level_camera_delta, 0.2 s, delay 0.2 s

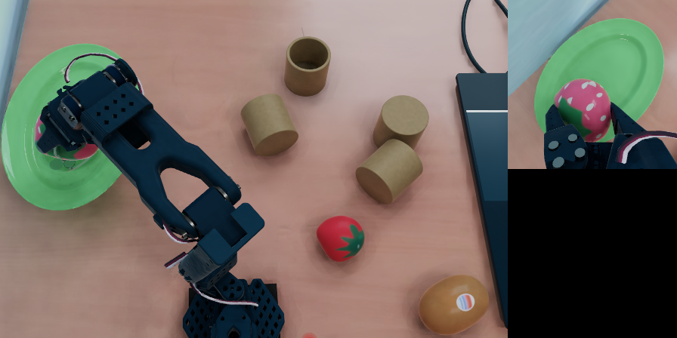R -191 525 315, -36 86 36, 71 1 70, 50. Camera 650, 0 89 45, 100 0 0

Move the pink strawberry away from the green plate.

R500497501501500501479
